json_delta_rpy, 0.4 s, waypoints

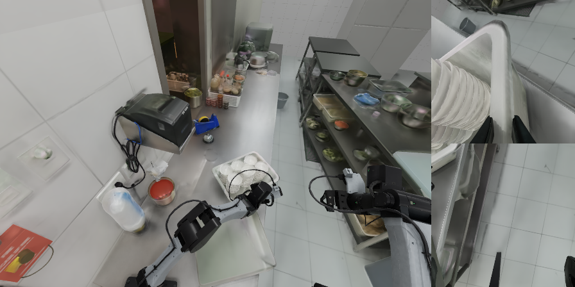R 272 -354 315, 47 1 -88, 0 -100 -1, 98. L 444 -166 97, 76 -47 -46, -65 -40 -65, 15. Camera -41 70 892, 70 4 -71, 7 -100 2

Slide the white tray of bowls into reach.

{"right": {"position": {"x": 0.0, "y": 0.0, "z": 0.1}}, "left": {"position": {"x": -34.8, "y": 1.3, "z": -2.9}, "rotation": {"roll": 1.1, "pitch": 2.7, "yaw": -7.1}, "grip": 0.00}}
